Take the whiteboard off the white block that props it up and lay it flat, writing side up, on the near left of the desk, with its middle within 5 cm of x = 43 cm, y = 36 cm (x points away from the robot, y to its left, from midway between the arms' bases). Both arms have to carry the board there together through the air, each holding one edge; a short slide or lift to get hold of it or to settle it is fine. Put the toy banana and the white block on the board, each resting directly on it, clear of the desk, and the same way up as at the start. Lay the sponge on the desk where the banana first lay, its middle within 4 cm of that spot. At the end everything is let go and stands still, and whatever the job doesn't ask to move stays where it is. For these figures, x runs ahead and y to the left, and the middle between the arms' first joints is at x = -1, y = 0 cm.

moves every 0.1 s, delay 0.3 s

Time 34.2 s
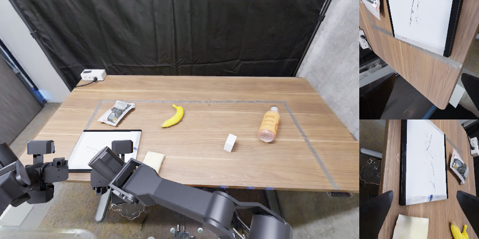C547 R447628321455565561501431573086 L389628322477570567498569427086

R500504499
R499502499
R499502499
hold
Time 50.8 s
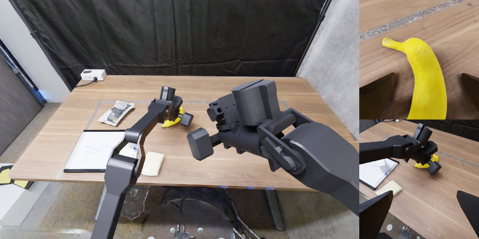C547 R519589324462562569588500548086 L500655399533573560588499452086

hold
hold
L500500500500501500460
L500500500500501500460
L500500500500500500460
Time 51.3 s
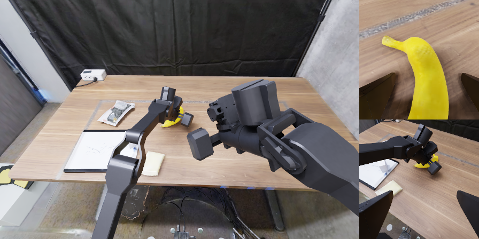C547 R519589324462562569588500548086 L499655400533573560588500452086

L500500500500500500460
L500500500500500499465
L499500500500500500468
L500501500500500500470
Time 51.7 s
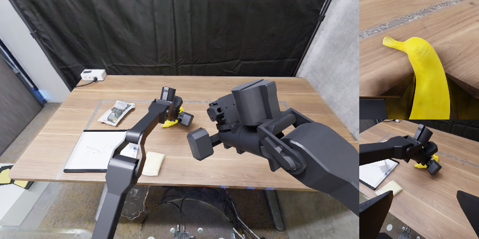C547 R519589324462562569588500548086 L499655400533573560588500452032

L500500500500500500470
L500500500500500500470
L495479497
L490458494501499500490
L475455487500497500490
L463464481500495500490
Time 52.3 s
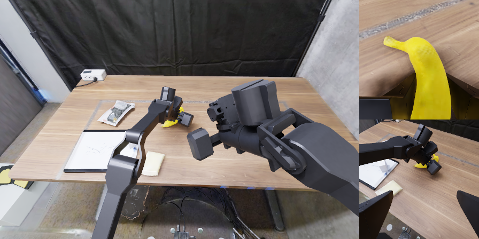C547 R519589324462562569588500548086 L499654399533573560588500452031

L456473478499495501490
L456472478499495501490
L459469478500496500490
L459470478500496500490
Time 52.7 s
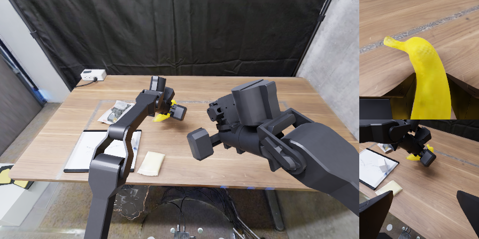C547 R519589324462562569588500548086 L488638394530573561590500456031

L458470478500495500490
L458470478499495500490
L459470478500496500490
L459470478500496500490
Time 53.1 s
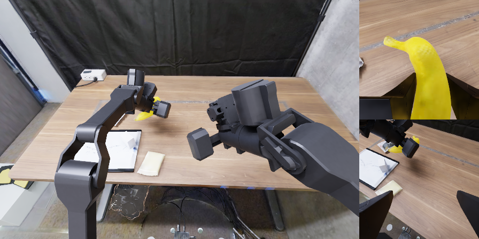C547 R519589324462562569588500548086 L471626386526573563592500462031

L475483487
L492494496
hold
hold
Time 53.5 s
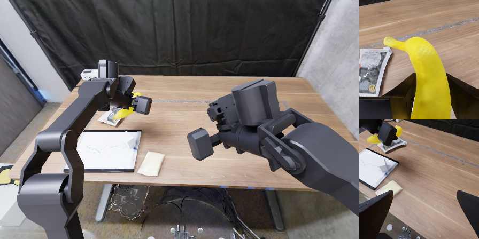C547 R519589324462562569588500548086 L453613377521573565595500469031

hold
hold
hold
hold
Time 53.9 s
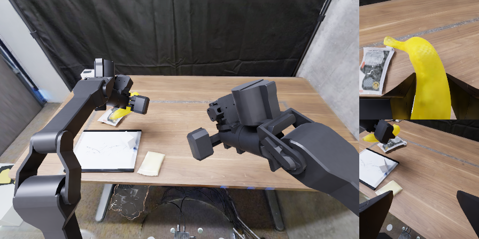C547 R519589324462562569588500548086 L454613377522573564595500468031

hold
L494504499
L479516499500498501490
L458533496500495501490
L442547490500494500490
L434554480500493500490
L433556470500493500490
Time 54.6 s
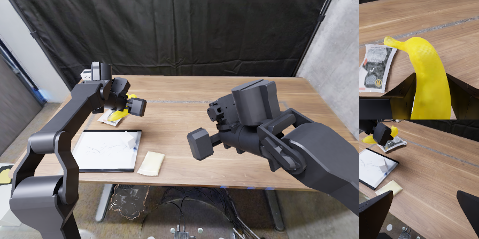C547 R519589324462562569588500548086 L449618377520573565595500470031

L439554463501493500490
L450546461501494500490
L464535465501495500490
L480520478
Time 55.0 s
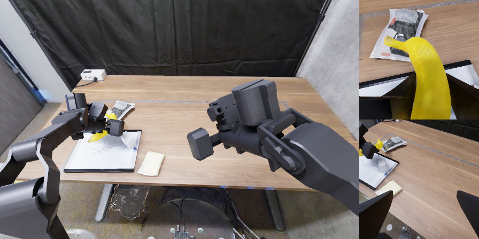C547 R519589324462562569588500548086 L423639367514574566598500479031

L493508491
L499501499
hold
hold
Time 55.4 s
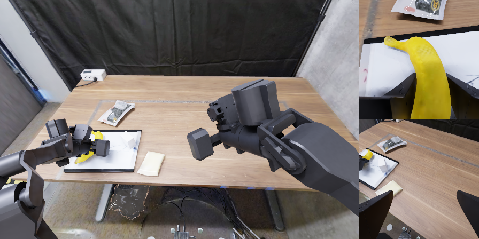C547 R519589324462562569588500548086 L410652356510573568599500485031

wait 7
L500499500500500500540
L500500500500499500540
L500499500500500500540
L500499499500500500532
L499481497500500500511
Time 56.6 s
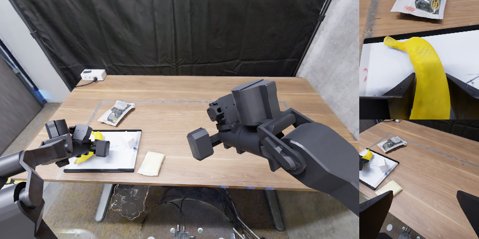C547 R519589324462562569588500548086 L410651356510573568599500485054

L499464494500500500507
L503455492
L509457491
L522465490498501500500
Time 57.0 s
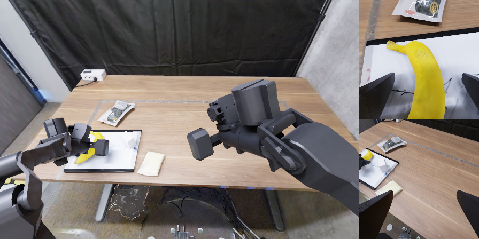C547 R519589324462562569588500548086 L410644354510573568599500485086

L532471490498502500500
L538475490498502500500
L538475490498502500500
L521486494
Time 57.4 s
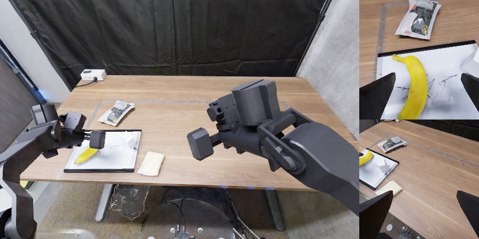C547 R519589324462562569588500548086 L417629351511574567599500483086

L506495498
hold
hold
hold
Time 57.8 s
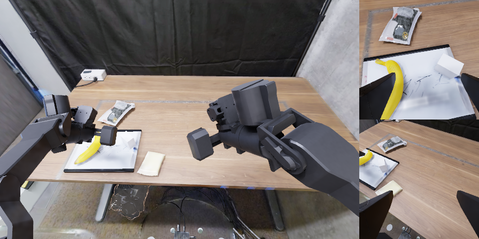C547 R519589324462562569588500548086 L427623349513575565598500481086

hold
L506503500
L525510501501501500500
L548518500501503500500
L565523496501503500500
L573525489502503500500
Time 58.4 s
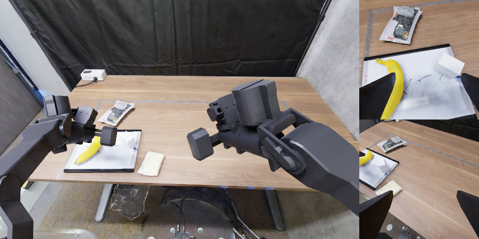C547 R519589324462562569588500548086 L429624348512575565598500481086

L572525482504503499500
L564522477504503498500
L549517477503502498500
L530509485502502499500
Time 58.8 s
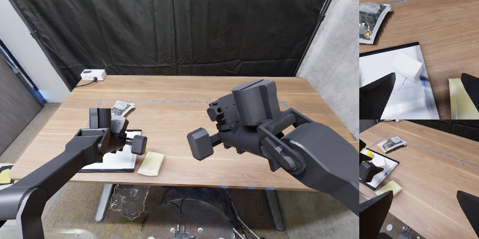C547 R519589324462562569588500548086 L459634344516572567597501476086

L511504494
hold
hold
hold
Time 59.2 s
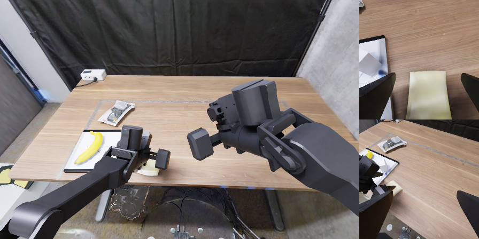C547 R519589324462562569588500548086 L472639338519570569596500474086

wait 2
L499517496495500501500
L498549487486500503500
L497558483483500504500
L498533489490500502500
L499508497
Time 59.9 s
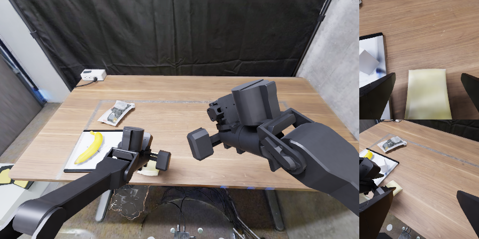C547 R519589324462562569588500548086 L472643337518573566596500474086

L500500500
hold
hold
hold
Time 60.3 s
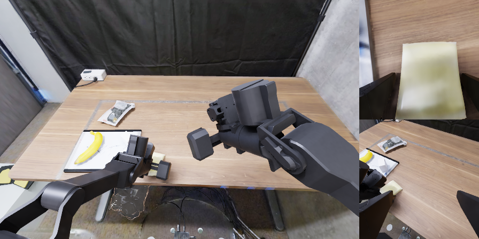C547 R519589324462562569588500548086 L471655333516581556596499473086

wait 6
L500500500500500500460
L500500500500500500460
L500500500500500500460
L500500500500500500460
L500500500500500500460
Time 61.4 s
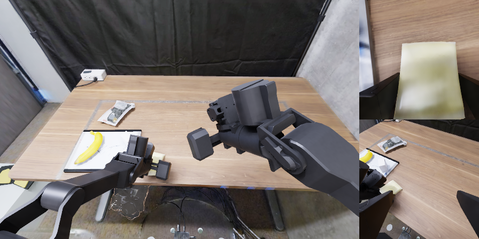C547 R519589324462562569588500548086 L471655333516581556596499474065

L500500500500500500460
L503483510
L505466519
L509461531502500500490
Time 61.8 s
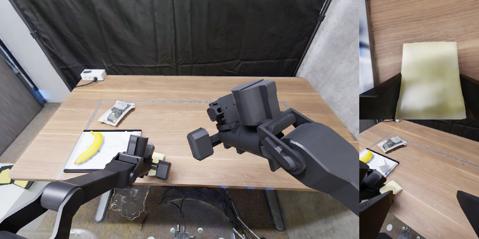C547 R519589324462562569588500548086 L471655333516581556596499474065

L512467538
L513471541
L513470541501500500490
L512471541502500499490
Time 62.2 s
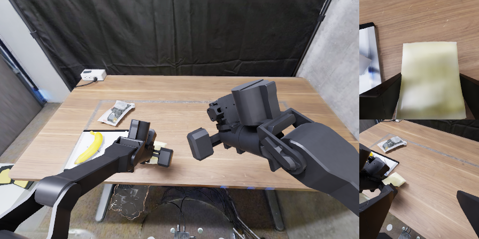C547 R519589324462562569588500548086 L475642344516580558596499473065

L512470541
L507482524
L503494507
L501502499
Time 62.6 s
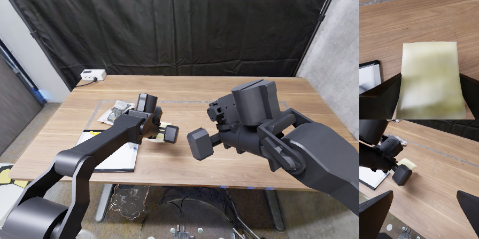C547 R519589324462562569588500548086 L480630361517579559596499474065

hold
hold
hold
L501501503
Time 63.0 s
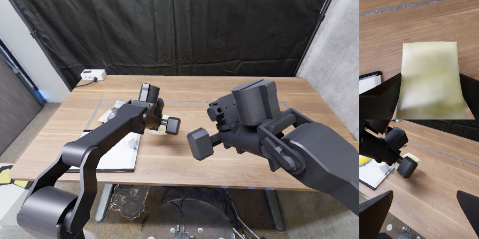C547 R519589324462562569588500548086 L480629363517579559596499474065

L503502512
L507506524501500500490
L509510534
L511515540502500500490
L512519544
L513524544502500499490
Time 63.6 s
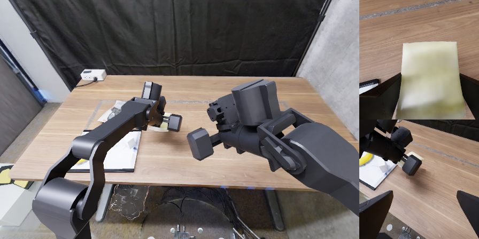C547 R519589324462562569588500548086 L482631369517579559596499473065

L513527542
L512530537
L510529531502500500490
L507527524
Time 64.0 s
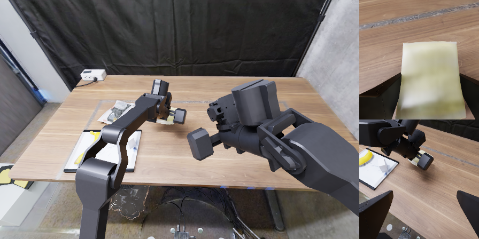C547 R519589324462562569588500548086 L488641389517577561596499474065

L506521518
L504512510
L502505504
L500502501
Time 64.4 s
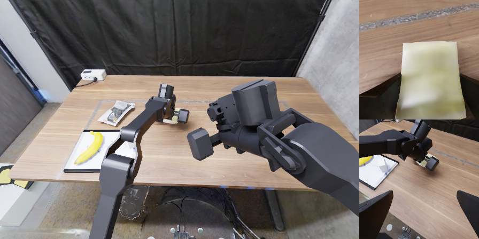C547 R519589324462562569588500548086 L491653399518576562596499474065

hold
hold
hold
L500499500500500500522
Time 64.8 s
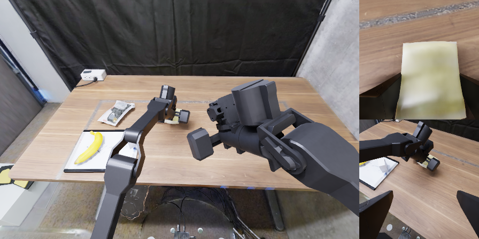C547 R519589324462562569588500548086 L491654399518576562596499473065

L500499500500500500522
L500499500500500500521
hold
L497479492
L495457483
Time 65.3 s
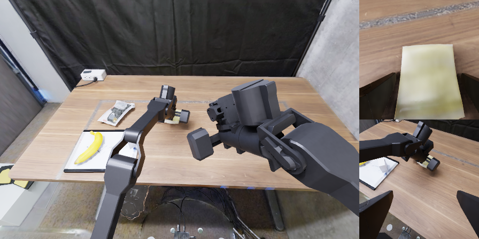C547 R519589324462562569588500548086 L491654400518576562596499473086

L492454469
L489463458
L488472452
L488472452
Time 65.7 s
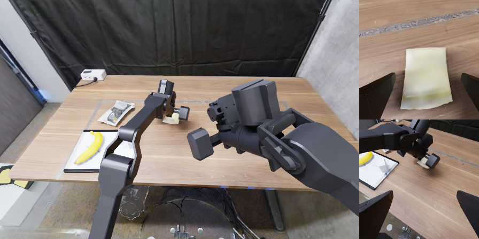C547 R519589324462562569588500548086 L490640393518576563596499474086

L492482471
L497494490
hold
hold
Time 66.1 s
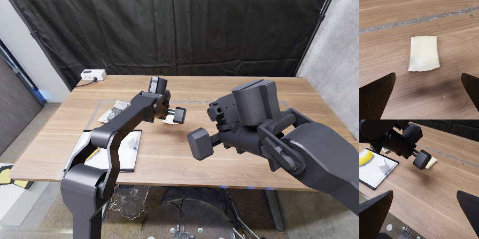C547 R519589324462562569588500548086 L485629377518576563596499474086

hold
hold
hold
hold
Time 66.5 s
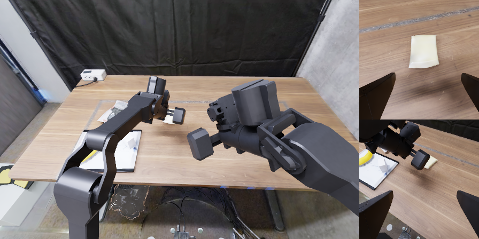C547 R519589324462562569588500548086 L485629377518576563596499474086

hold
hold
hold
hold
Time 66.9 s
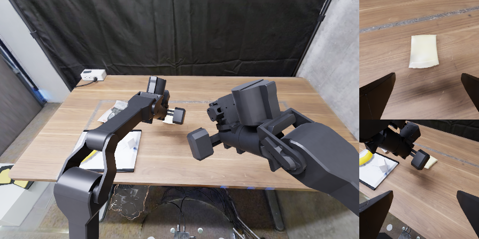C547 R519589324462562569588500548086 L485629377518576563596499474086

hold
hold
hold
hold
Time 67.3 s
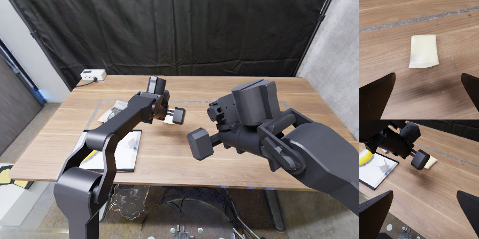C547 R519589324462562569588500548086 L485629377518576562596499474086

done
